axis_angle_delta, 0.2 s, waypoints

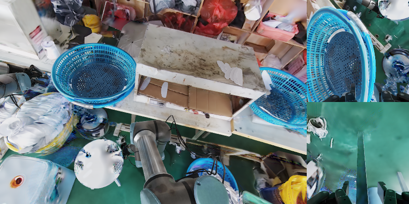R 453 -85 279, 17 54 -82, -98 20 -6, 56. L 786 234 958, 20 -63 -75, -23 72 -66, 36. Camera 62 -60 1703, 48 -29 -83, -33 -93 13

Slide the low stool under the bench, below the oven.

right position: 0.5 1.7 -1.2; rotation: -0.74 0.39 0.54 0.5; gripper: 5.6
left position: 0.0 0.0 0.0; rotation: -0.58 0.71 0.41 0.1; gripper: 3.6
